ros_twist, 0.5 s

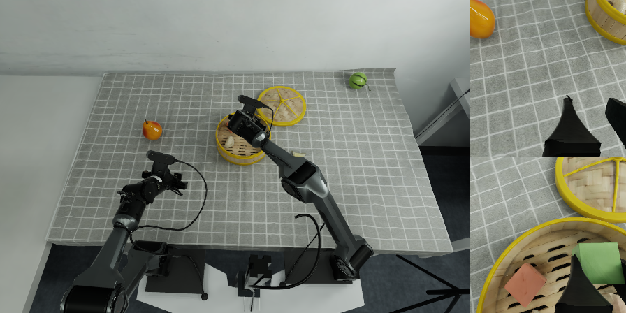R 493 -2 88, 57 -20 -80, -35 -94 -2, 31. L 245 258 133, 59 -16 -79, -26 -97 0, 38. Camera -114 32 942, 47 2 -88, 3 -100 -1

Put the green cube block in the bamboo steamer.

right_twist: {linear: {x: 0.016, y: -0.002, z: -0.041}, angular: {x: 0.00, y: -0.01, z: -0.05}}
right_gripper: {position: 0.000}
left_twist: {linear: {x: 0.000, y: 0.000, z: 0.000}, angular: {x: 0.00, y: 0.00, z: 0.00}}
left_gripper: {position: 0.039}
